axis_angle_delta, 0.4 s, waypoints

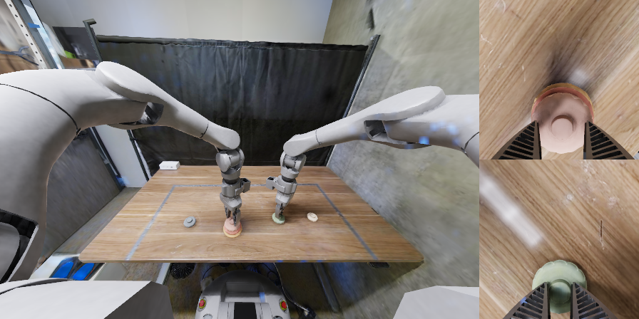R 359 -181 41, 0 0 -100, 76 -66 0, 24. L 298 63 76, 0 0 -100, -75 -66 0, 49. Base. Camera -117 29 643, 87 0 -49, 1 -100 1

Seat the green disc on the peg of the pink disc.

right position: -0.6 2.6 3.7; rotation: 0.46 0.01 -0.89 0.4; gripper: 1.7
left position: 0.5 2.4 2.3; rotation: 0.01 -0.73 -0.68 0.3; gripper: 5.0
base: 0.0 0.0 0.0
